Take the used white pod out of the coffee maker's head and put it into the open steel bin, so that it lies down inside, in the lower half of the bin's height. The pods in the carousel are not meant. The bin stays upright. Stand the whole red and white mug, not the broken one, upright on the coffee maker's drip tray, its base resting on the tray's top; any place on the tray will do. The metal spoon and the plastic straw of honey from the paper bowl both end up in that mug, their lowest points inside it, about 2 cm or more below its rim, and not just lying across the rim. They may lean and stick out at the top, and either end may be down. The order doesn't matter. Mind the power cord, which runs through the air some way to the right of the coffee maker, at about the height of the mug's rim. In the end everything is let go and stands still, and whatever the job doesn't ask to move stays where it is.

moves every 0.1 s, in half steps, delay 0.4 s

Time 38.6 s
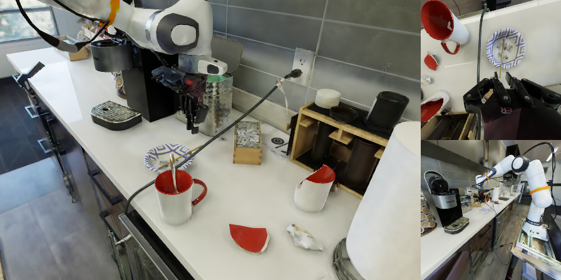C533 R486608426493599484451510587028e403506362

R538488507494510494500
R527496498492508496500
R521506493492506496500
R518510498495504497500
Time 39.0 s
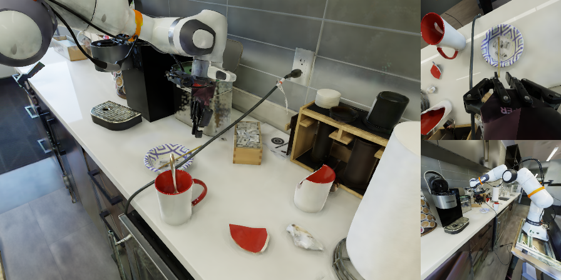C533 R490614432485595471462521590028e411524373

R518504503
R514494506
R510486505
R505486503
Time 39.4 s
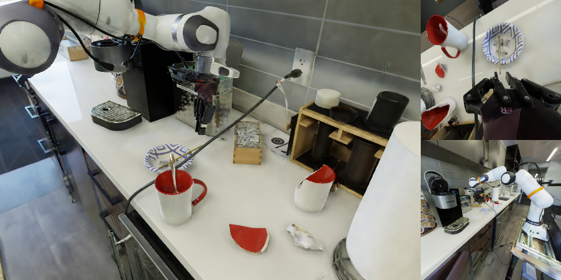C533 R492613431485594469465525590028e413528375

R499490503
R496496501
R494500500
R492502501
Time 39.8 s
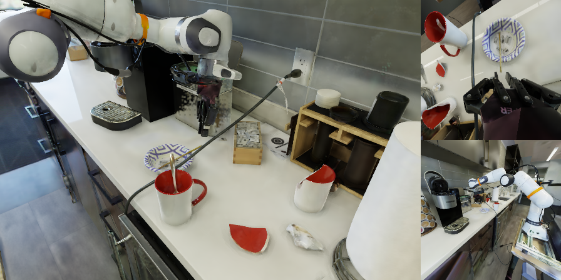C533 R494614432487594468466526590028e414531376

R494502500
R493500498
R495500497
R496500495
R496500495
